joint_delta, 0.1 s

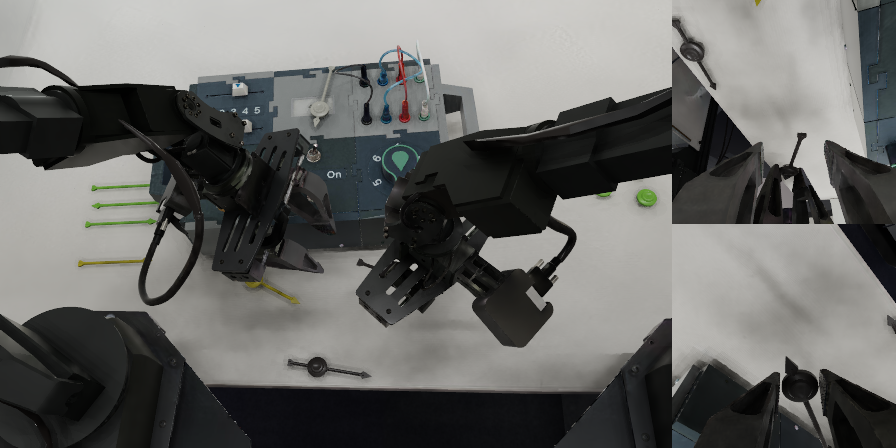R joints 65 7 42 -2 40 -159, 119 -25 100, 1 2 -100, -73 68 0, 23. L joints -33 -9 58 -47 40 -72, 149 79 127, -12 -47 -88, 97 -26 1, 39. Camera -105 6 706, 44 9 -90, 3 -100 -8

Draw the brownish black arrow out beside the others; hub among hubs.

R507492486502506460497 L485505502490492503501
